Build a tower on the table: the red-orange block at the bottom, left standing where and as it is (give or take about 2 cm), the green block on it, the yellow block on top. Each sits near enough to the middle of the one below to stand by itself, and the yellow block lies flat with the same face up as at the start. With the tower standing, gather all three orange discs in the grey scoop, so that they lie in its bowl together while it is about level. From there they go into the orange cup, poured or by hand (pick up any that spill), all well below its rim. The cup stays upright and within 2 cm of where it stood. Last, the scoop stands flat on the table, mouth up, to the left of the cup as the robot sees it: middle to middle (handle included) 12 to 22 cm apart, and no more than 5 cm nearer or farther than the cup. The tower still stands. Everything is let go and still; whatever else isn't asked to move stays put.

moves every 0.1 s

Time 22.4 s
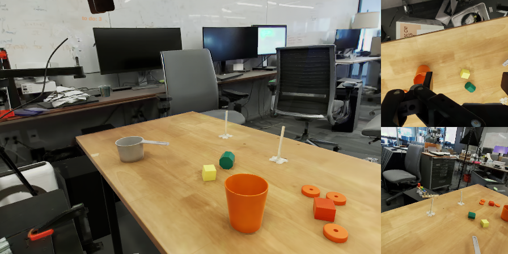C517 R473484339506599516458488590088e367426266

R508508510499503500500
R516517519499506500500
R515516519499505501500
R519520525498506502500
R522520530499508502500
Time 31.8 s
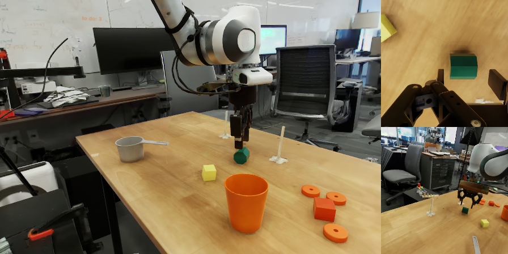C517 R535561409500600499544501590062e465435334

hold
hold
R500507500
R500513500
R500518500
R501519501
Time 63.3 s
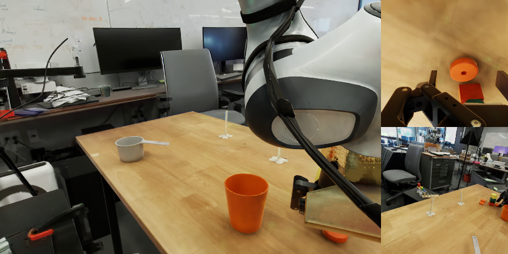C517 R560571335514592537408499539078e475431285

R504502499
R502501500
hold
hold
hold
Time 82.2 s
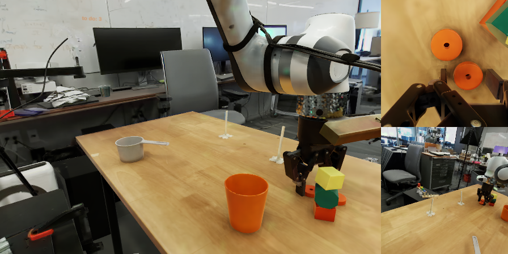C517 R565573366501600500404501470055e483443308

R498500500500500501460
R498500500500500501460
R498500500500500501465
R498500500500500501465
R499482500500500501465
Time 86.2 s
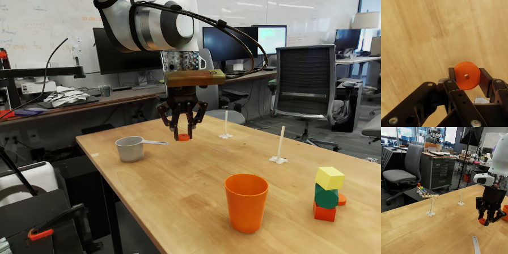C517 R493552404497600499405497469036e451417319

R464494510501502496490
R472495506501502496490
R468495508501502497490
R466496510501502497490
R473496506501502497490
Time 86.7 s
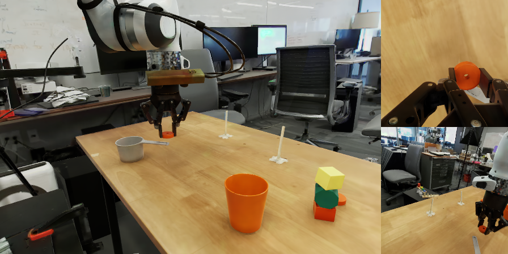C517 R481551410497600499405497469036e448416322

R469496509501502497490
R465496510501502496490
R473496506501502496490
R469497508501502496490
R467498510501502496490
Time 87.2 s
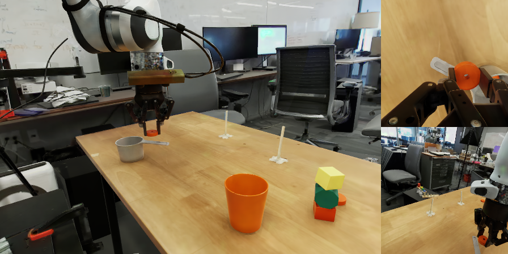C517 R469551416497600498405496470036e445416325

R476498506502501496490
R472499509502501496490
R472500509502501496490
R476500507501501496490
R477502508501501496490
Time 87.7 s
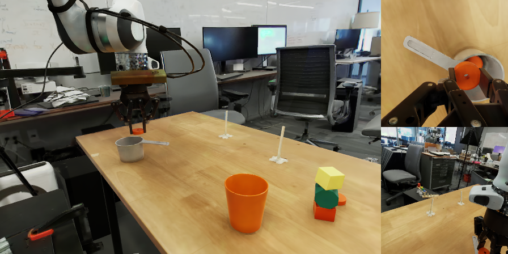C517 R458551421497600498405497470036e443416327

R480503507501501496490
R483504507501501497490
R486505507502500497490
R489505506502500497490
R494504505502500497490
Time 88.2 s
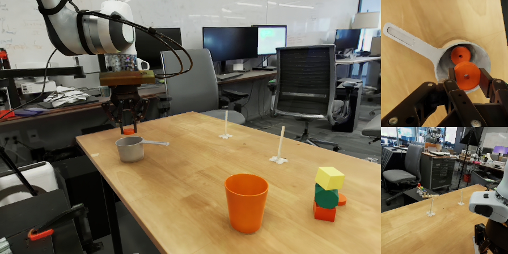C517 R451552423498600498405497470036e441416329

R498506504502501497490
R501508503502501497490
R502511502502501497490
R503512502502500498490
R503512502
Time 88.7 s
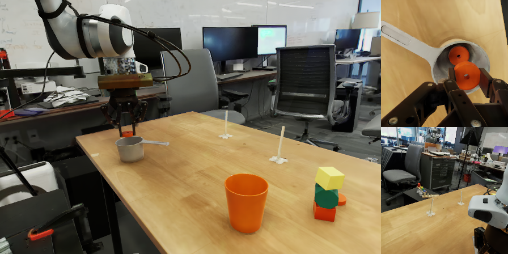C517 R450554423498600498404498470036e442417330

R503509502502500498490
R503506503502500497490
R503503503502501497490
R503501504502501497490
R503501503502501497490
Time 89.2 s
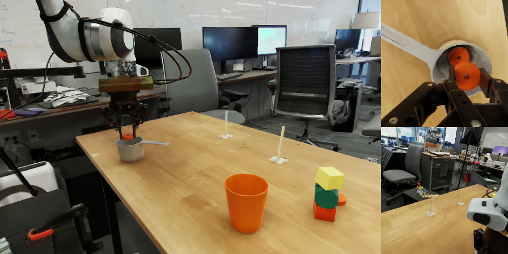C517 R450556423498600498404497471036e443418331

R503501503502500497490
R502501502
hold
hold
R500501498
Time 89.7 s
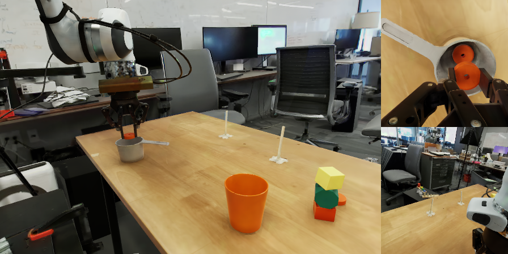C517 R451556424500600500404500471036e443418331

R500501498
R499501498
R499500498
R499500498
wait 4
R501504500
R501508499
R500511499
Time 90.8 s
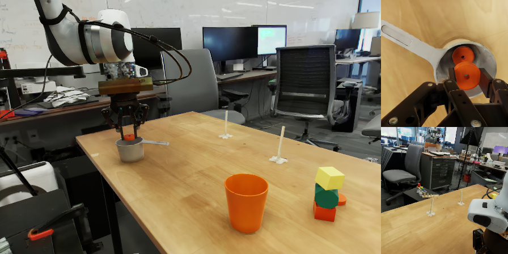C517 R451557423501600500404500471036e443418331

R499513500
R499514501
R499514502
R499513502
R500511503
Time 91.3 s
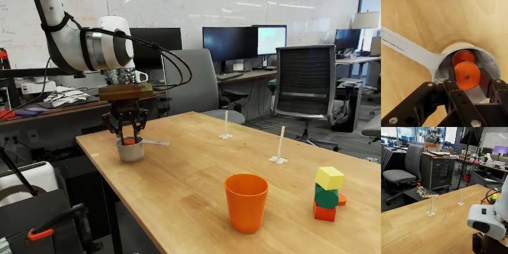C517 R451561423501600500404501470036e445419333

R500508503
R500505503
R500503503
R500502504
R500502504
R501502503
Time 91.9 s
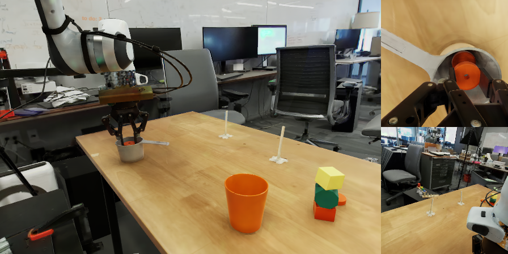C517 R451563423500600500404500470036e445420334

R501501503
R501501503
R501500502
hold
hold
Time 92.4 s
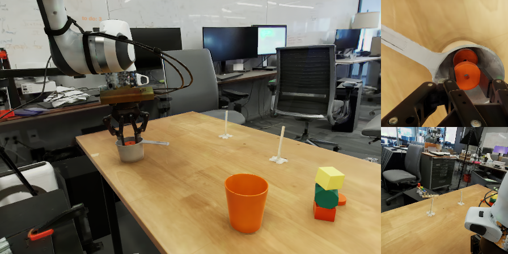C517 R451563424500600500404500471036e446421334

hold
hold
R500499499500500500514
R500499499500500500506
R500499499500500500506
hold
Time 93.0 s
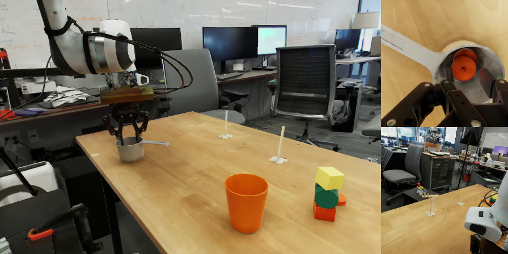C517 R451563424500600500404500471042e446421334

hold
hold
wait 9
R500475499
R500451499
R514453493498504500500
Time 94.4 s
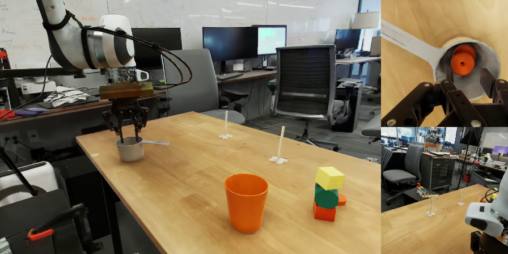C517 R451560425499600501404500471042e445420333

R529463486497506499500
R527480485497506499500
R531493484497507501508
R534499483497508502508
R527500486497507502506
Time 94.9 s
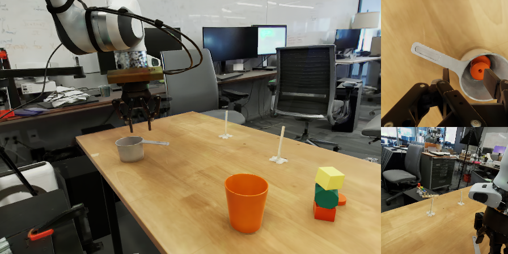C517 R463551420502600498402502481050e442415327

R531498486497508502500
R533498487497509502500
R526497490497507502500
R530498489497508502508
R533499487497509502508
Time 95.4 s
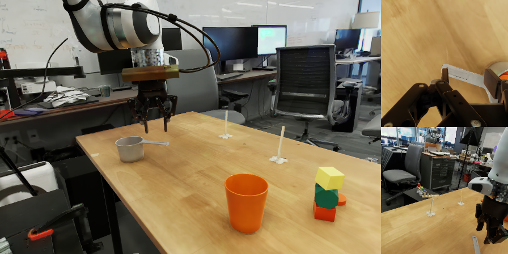C517 R475550414503600494400502491055e444415325

R526500490498508502506
R529501489498509502500
R532502488497510503500
R525502491497509503500
R529503490497510503508
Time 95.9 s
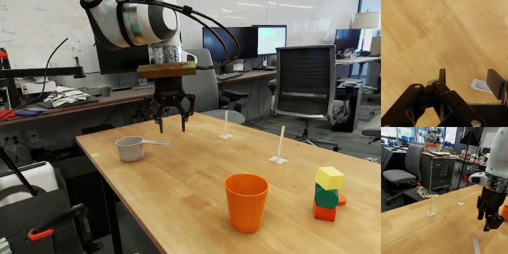C517 R488549408503600491400503501059e446416324

R532505489497511503508
R525506492498509504507
R529507491498510504500
R532507489498511504500
R525507493498510504500
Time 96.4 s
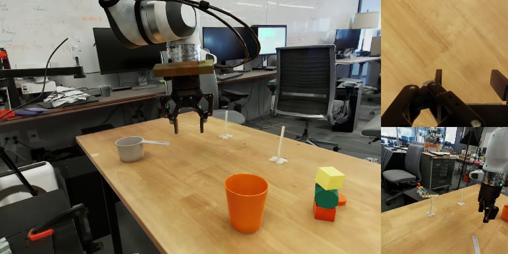C517 R500549403501599488401503512066e450417323

R529507491498511504508
R532508489498511504508
R525508493498509504506
R529508490498510504500
R532509489498511504500
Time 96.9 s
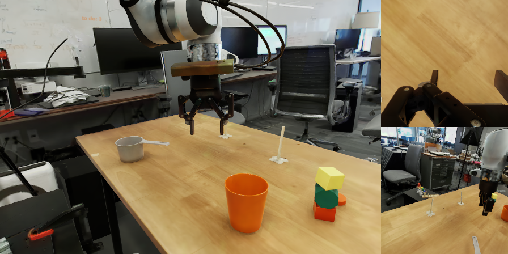C517 R510549398500599485402503521075e454419323

R525508492498510504500
R529509490498511504500
R532510489498512504500
R526509492498510504500
R529510490498510504500
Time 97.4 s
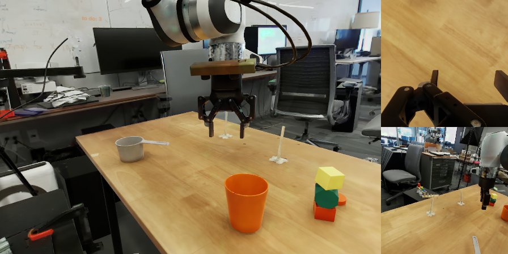C517 R522550391497598483405503532075e458422323

R532511488498511504500
R526511492499510504500
R529511489499511504500
R532512487498512505500
R526511491498509505500
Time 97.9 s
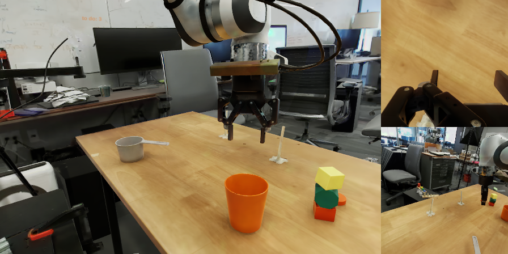C517 R534550384494598480410503544075e464426323

R530512489498510505500
R533514488499511505500
R526513491499510504500
R530514488499511504500
R532515486499511504500
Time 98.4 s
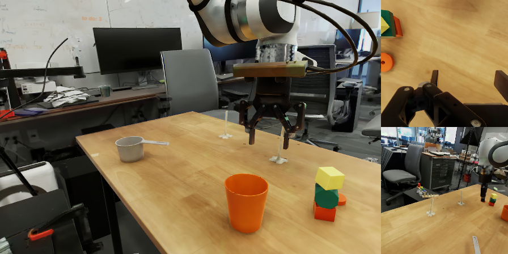C517 R545552378490597479415503553075e469432323

R526513491499509504500
R529515488499510505500
R532516486499512505500
R526515490499510504500
R529517487500508504500
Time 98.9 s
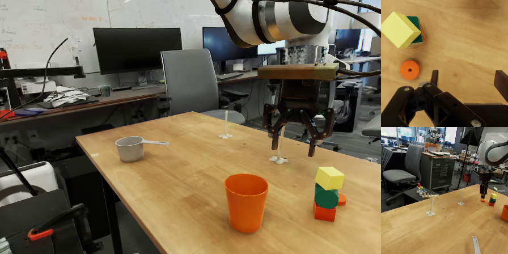C517 R556553371486596478421503562075e475438323

R531519485500506504500
R525517489500505504500
R528519486501503503500
R531521483501501503500
R524519487501500503500
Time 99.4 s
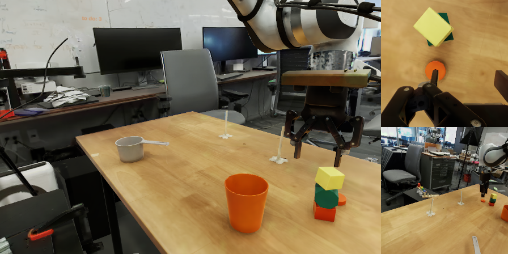C517 R565556365485596478425503566075e480445323

R524523484501500503500
R522525484501499503500
R521525484501499503500
R514528489501499503500
R508528495501499503500
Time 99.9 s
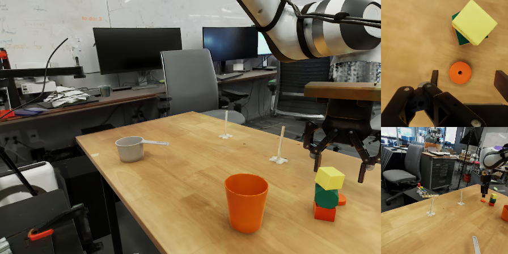C517 R573562357484596478425503566075e484452321

R503528499501499503500
R501525502501499503500
R501523502
R502521502
R502521502
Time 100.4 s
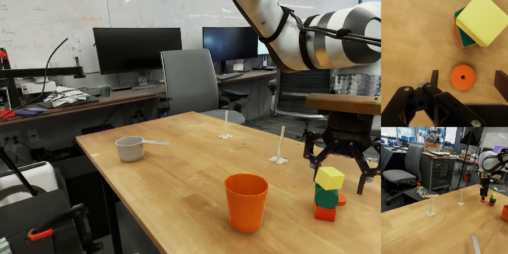C517 R573567357482596478425502566075e486455322

R502521502
R502520502
R503518502
R504515502
R504513502
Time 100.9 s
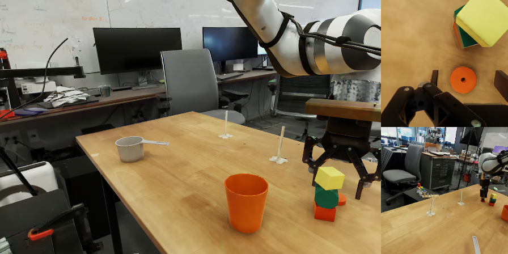C517 R572569357481596477425501566075e486457322

R504512502
R504512502
R503512502
R503511502
R502509502
R501504502
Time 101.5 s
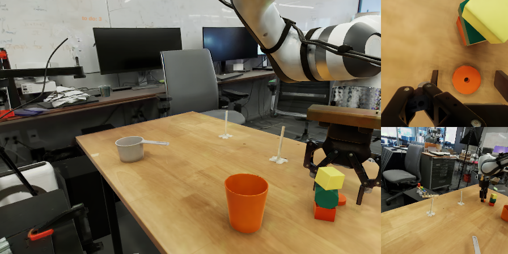C517 R573572357481596478425500566075e487459322

R501500502
R500498502
R499497501
R498498500
R498499498
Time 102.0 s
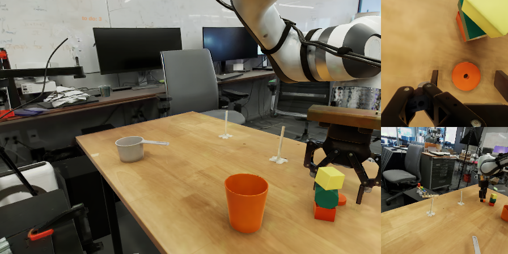C517 R574572358482596479424500566075e487460322

R498499498
R498499498
R498499499
R498499499
R498499499
R498499499500500500460
R498499499500500500460
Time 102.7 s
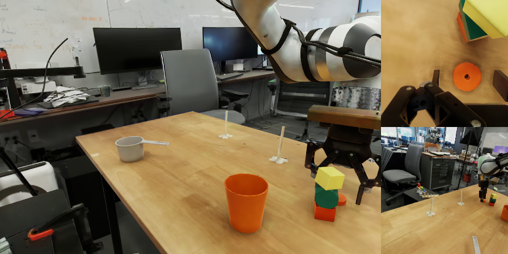C517 R574572357482596479424500566067e487460322

R498499499500500500460
R498499499500500500460
R498499499500500500460
R498499499500500500460
R498499499500500500465
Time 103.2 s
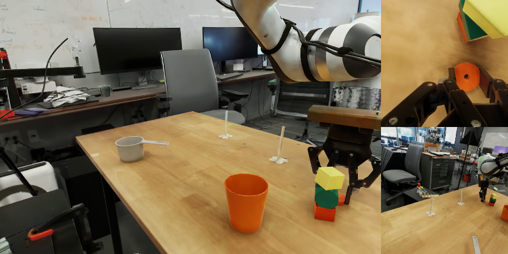C517 R574572357482596479424500566036e487460322

R498499499500500500465
R498499499500500500465
hold
hold
hold
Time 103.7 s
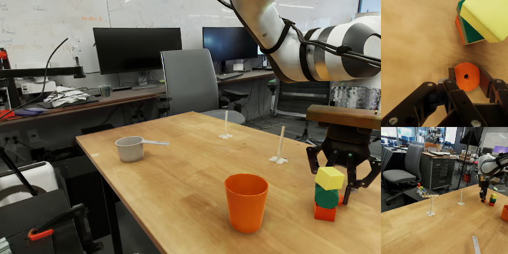C517 R573572357481596478424500565036e487459322

hold
hold
hold
hold
hold
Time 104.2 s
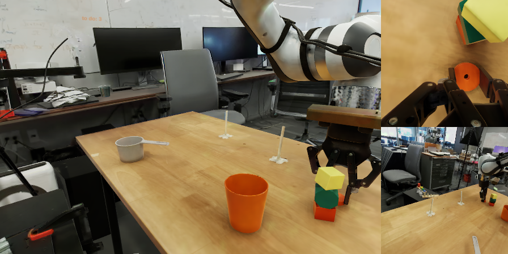C517 R573572357482596479424500565036e487458322

hold
R502484503
R503467504
R494462514
R481461522
R479473521
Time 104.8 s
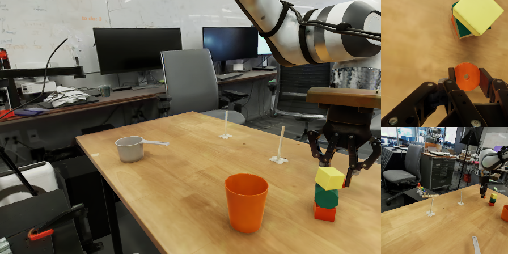C517 R574564360483597480424501565036e485455322

R469481523
R464486523
R469491517
R466490519
R464489521500503500490
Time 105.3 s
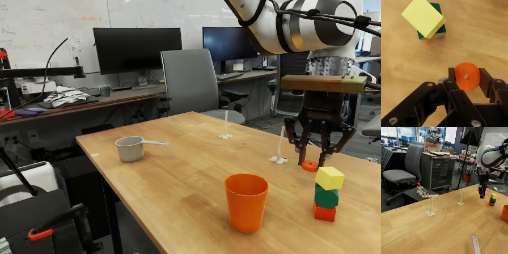C517 R564559368482596479424500565036e481448324

R471491517500503500490
R467491519501505499490
R465491520501508498490
R471493516501507498490
R467492518501508498490
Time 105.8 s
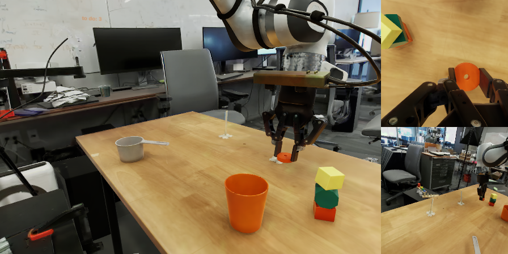C517 R552556376482597481428500569036e475440325

R464491520501508498490
R470492517501507498490
R467492518501507497490
R464492520502508497490
R470493516501507498490
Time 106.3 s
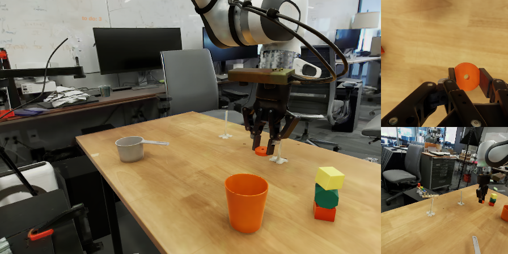C517 R541555382483597485433500575036e469433325

R467492518501508498490
R465492520502509497490
R472493517502507497490
R467493518501507497490
R464492519501508497490
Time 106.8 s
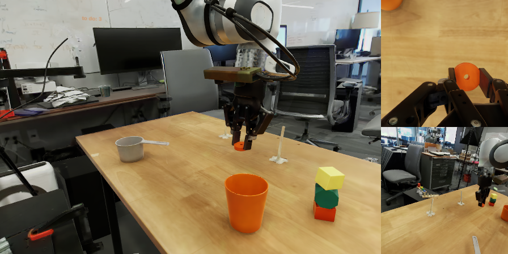C517 R529553388484598488440500580036e463427325

R471493517501507498490
R468493519502508498490
R465493520502509497490
R472494516501507497490
R468493518501507497490
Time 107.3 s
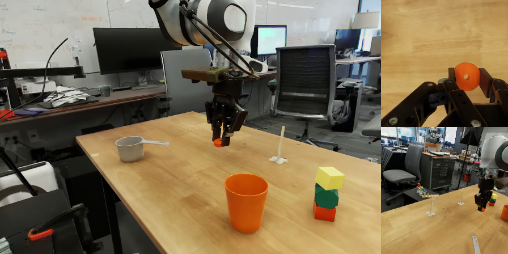C517 R518553394486599491446500584036e458423326

R465492521502508497490
R472493518502507498490
R468493519501507497490
R465493520501508497490
R472494517501507498490
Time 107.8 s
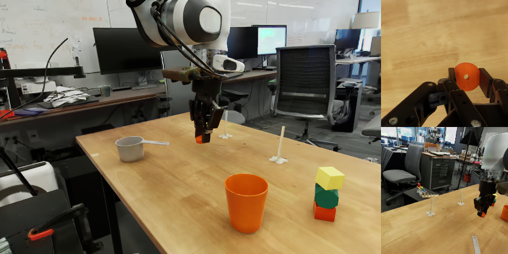C517 R505552400488599493454501589036e451419326

R467493519502507497490
R465493521502508497490
R472493517502507497490
R467493519501507497490
R465493521501508497490
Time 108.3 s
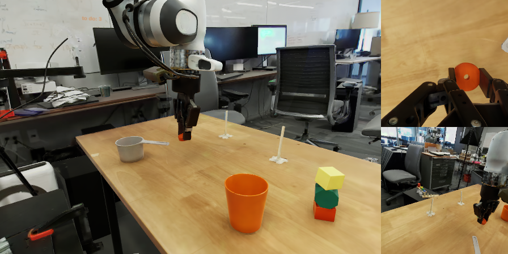C517 R493551405491599495462501592036e446417326

R472494518501507498490
R468494520501507498490
R465494521502508497490
R472495518502507498490
R467495519501507497490
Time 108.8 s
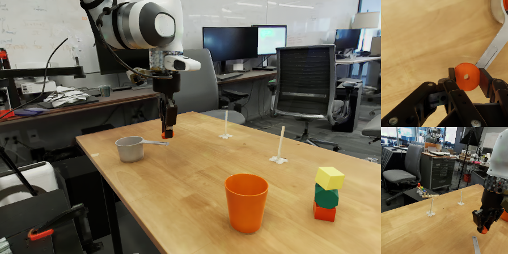C517 R481551410493600497470501595036e441415327

R464495521501508497490
R472495518501507497490
R468495520501507497490
R466496520501507496490
R474496517500506496490
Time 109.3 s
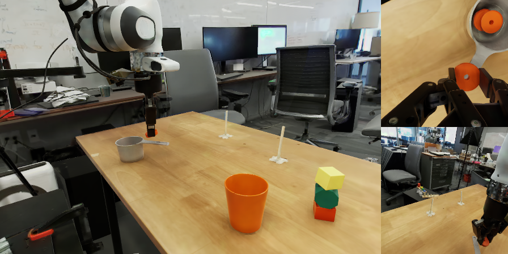C517 R470551415495600499478500598036e437414328

R470497518500506496490
R470497518500506496490
R474497517500505496490
R475498516500503496490
R479499515500502497490
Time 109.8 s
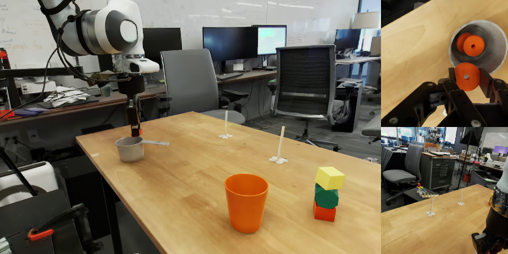C517 R458552419497600499485501599036e433414330

R482499514
R485500514
R488500513
R490500512
R494503511
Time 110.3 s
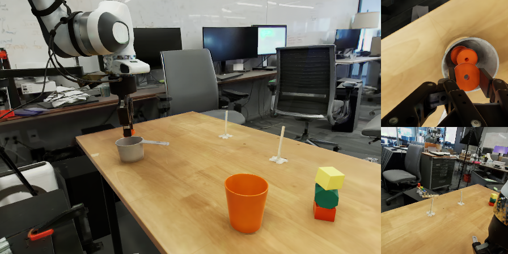C517 R451552421498600499487501599036e432414331

R497506510
R499508510
R500510510
R501509511
R501507511
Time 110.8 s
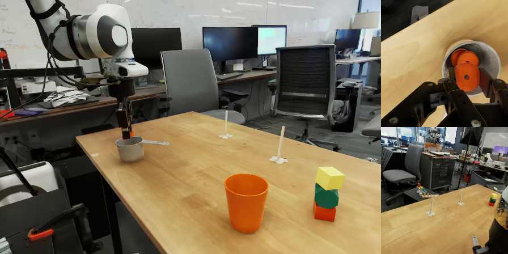C517 R451554420498600499487501599036e432414331

R501505511
R502503511
R502502511
R502502511
R501502511
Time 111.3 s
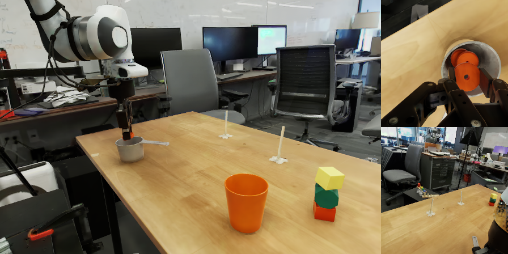C517 R451555420499600499486501599036e432414332

R501502510
R501501508
R502501505
R502500501
hold
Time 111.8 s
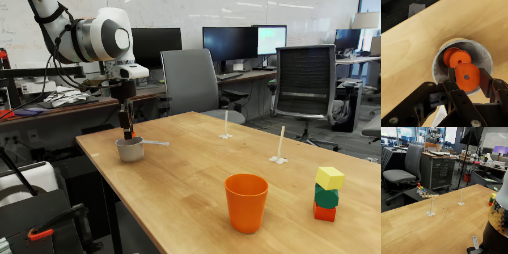C517 R451556424499600500486500599036e433416334

R500499497
R499498497
R499498497
R499498497
R500498498
R500498498
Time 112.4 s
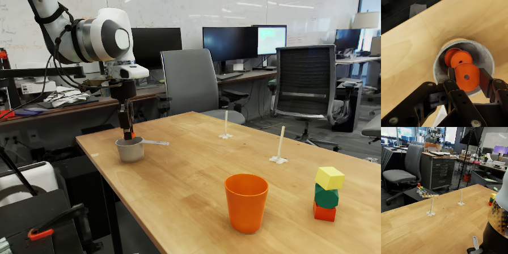C517 R451556423499600499486501599036e433416334

R500498499
R500498499
R500502499
R500506499
R500509499
R500512499
R499515500
R498517500
R498518502
